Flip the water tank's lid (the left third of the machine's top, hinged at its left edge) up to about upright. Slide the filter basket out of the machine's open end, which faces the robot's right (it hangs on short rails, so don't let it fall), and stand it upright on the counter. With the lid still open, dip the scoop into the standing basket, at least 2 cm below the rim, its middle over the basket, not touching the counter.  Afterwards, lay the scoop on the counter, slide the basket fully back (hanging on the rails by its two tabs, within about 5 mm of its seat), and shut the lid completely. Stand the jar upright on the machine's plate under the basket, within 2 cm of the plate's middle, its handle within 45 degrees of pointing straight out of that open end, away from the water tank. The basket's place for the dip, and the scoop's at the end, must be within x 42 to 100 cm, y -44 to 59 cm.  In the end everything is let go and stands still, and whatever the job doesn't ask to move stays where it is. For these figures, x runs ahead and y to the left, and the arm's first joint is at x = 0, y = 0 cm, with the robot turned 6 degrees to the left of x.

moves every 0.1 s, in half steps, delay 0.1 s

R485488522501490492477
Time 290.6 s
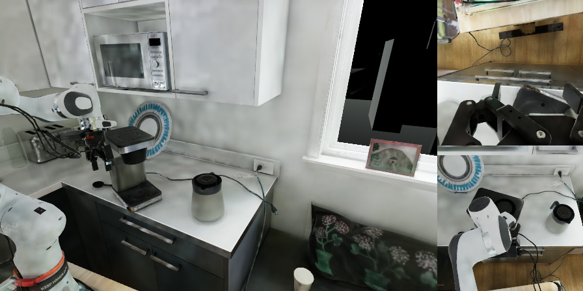C522 R377613458513597477415522547087e342530358

R471476546504480486477
R462466561505474483479
R458456575506466475471
R459452581506462471480
R472462565506472477483
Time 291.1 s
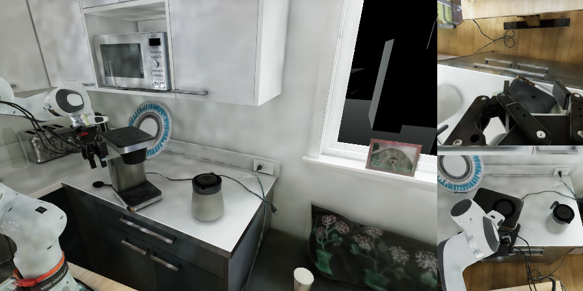C522 R371608466525595483411530534057e342530359

R472464563506470477475
R476462563508466475484
R473460569508460471473
R467458570509456469482
R466458566507454467479
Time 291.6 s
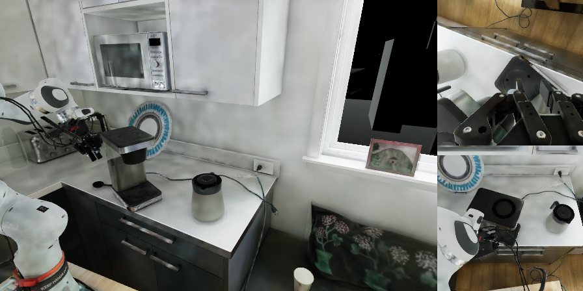C522 R364603476543590495411543517021e341530360

R468458564507454467488
R471458560507452467483
R473458557507452467492
R474460555507452467491
R474462549509452467500
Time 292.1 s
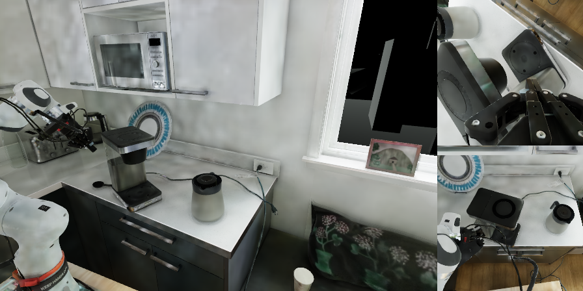C522 R358597486559579514420560495003e341530359

R483472534506466477500
R486474528506466475500
R488470526506462473500
R485466530509456467500
R482466528509454465500
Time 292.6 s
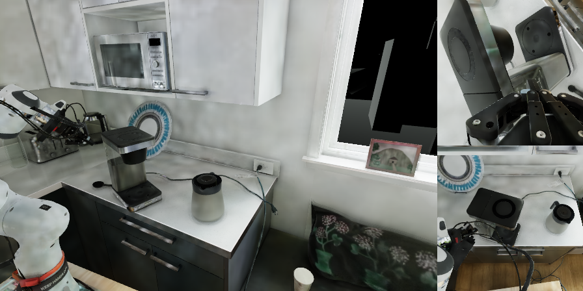C522 R354592494565569531433572481000e340531357

R487474516510452463500
R495480507510452463500
R502486500510452463500
R507488497512452463500
R509488493508466475500
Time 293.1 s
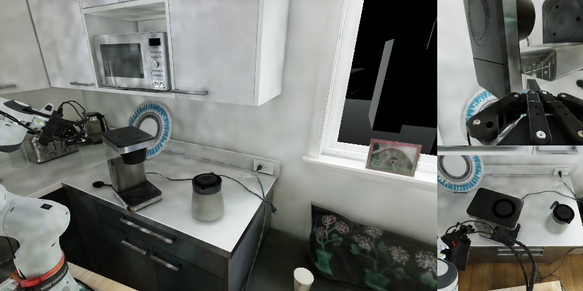C522 R350590498566553554457585469000e340534350

R512490490504480484500
R510488489503490490500
R505486495503492494500
R504488499503494496500
R502490498
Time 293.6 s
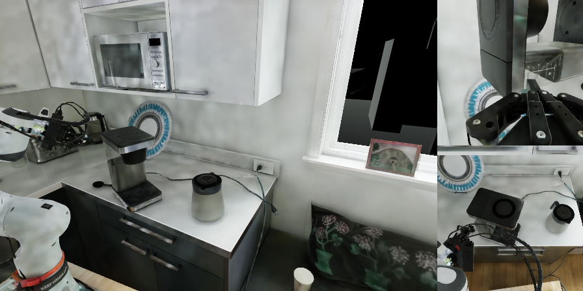C522 R351590497564548560465588468000e339537344

R504492499
R502496498
hold
hold
hold
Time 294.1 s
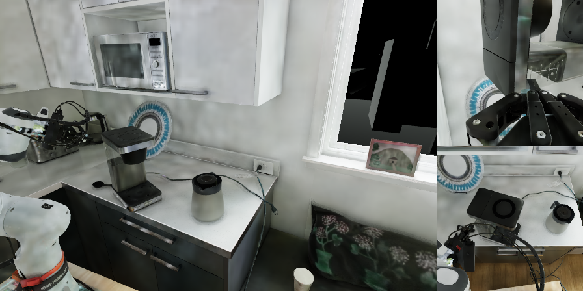C522 R352589497564547561466588468000e339537343

hold
hold
R521508521
R541516539
R559524553
R565532562
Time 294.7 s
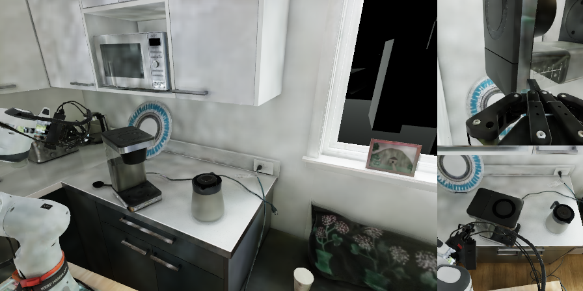C522 R356589499564546562468589467000e339537345

R552528554
R538520546
R523508538
R519498535
R519496533502504502500
